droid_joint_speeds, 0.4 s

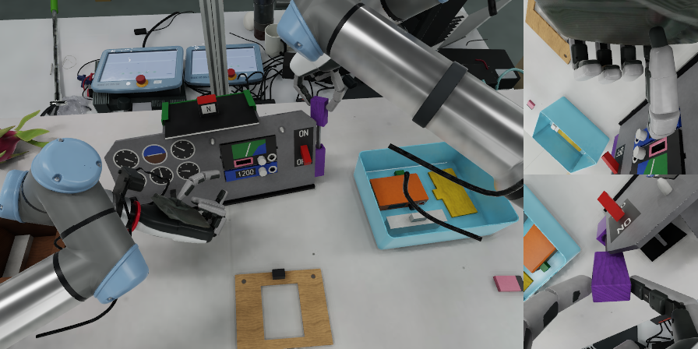R joints 65 -21 55 -229 -122 220, 759 -213 224, -15 -15 -98, 58 79 -21, 36, tips -7 80 237, -4 137 227, -24 81 150, -42 83 144, -64 89 139. L joints -41 -136 -89 37 127 267, 611 25 125, 74 -65 -14, -39 -26 -88, 36, tips 5 85 232, 1 143 224, 19 91 151, 38 92 152, 53 88 141. Camera 216 -44 794, 53 -4 -85, -6 -100 1

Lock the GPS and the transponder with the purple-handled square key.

[-0.02, -0.02, 0.02, 0.01, 0.01, 0.00, 1.00, 0.000, 0.000, 0.000, 0.000, 0.000, 0.000, 0.000, 0.000, 0.000, 0.000, 0.000, 0.000, 0.000, 0.000, 0.000, 0.00, 0.00, 0.00, 0.00, 0.00, 0.00, 0.52, 0.000, 0.000, 0.000, 0.000, 0.000, 0.000, 0.000, 0.000, 0.000, 0.000, 0.000, 0.000, 0.000, 0.000, 0.000]
